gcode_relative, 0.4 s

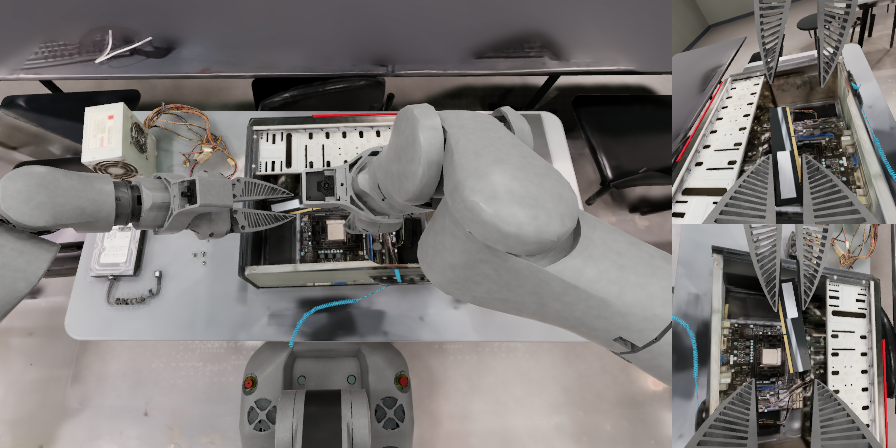R 482 -62 274, 28 18 -94, 96 2 29, 58. L 496 53 236, 24 -72 -66, -96 -10 -25, 28. Base. Camera 261 -38 809, 33 0 -94, -1 -100 0

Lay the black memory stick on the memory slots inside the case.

T1 G91 G1 X-0.1 Y0.3 Z-0.1
T2 G91 G1 X-1.7 Y-14.4 Z2.1 A0.9 B-1.1 C-5.7 S0.0
